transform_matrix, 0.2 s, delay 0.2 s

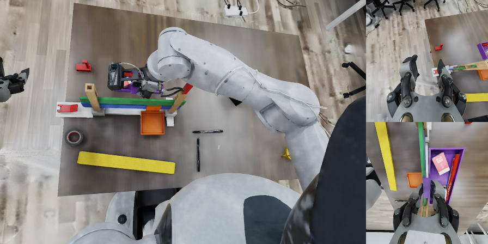R 418 161 204, 0 27 -96, 100 -1 -1, 18. L 434 490 270, 82 -16 -56, -19 -98 0, 47. Camera 141 208 875, 24 -26 -94, -6 -96 26
right matrix: 0.015 1.000 -0.005 0.418 0.962 -0.014 0.271 0.161 0.271 -0.009 -0.963 0.204; gripper: 0.018
left matrix: 0.548 -0.187 0.816 0.434 -0.102 -0.982 -0.156 0.490 0.830 0.002 -0.557 0.270; gripper: 0.047

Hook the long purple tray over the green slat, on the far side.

right matrix: 0.004 1.000 0.002 0.410 0.966 -0.004 0.259 0.163 0.259 0.001 -0.966 0.188; gripper: 0.000
left matrix: 0.549 -0.185 0.815 0.434 -0.102 -0.983 -0.155 0.490 0.830 0.002 -0.558 0.270
